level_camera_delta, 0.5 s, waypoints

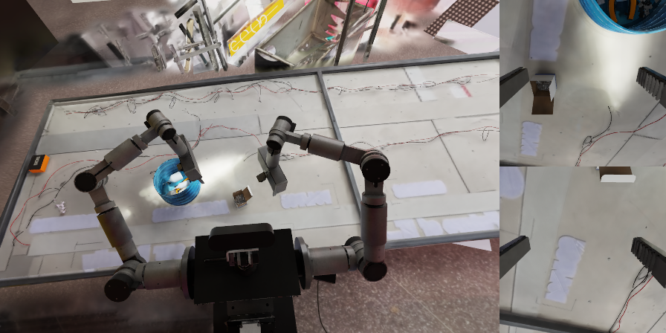R 59 957 418, -1 100 0, -38 0 92, 86. L -235 952 474, 11 99 5, -39 0 92, 92. Camera 1174, -2 89 46, 100 2 0

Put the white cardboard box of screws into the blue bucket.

R506495501499501500501 L544522492500500500501
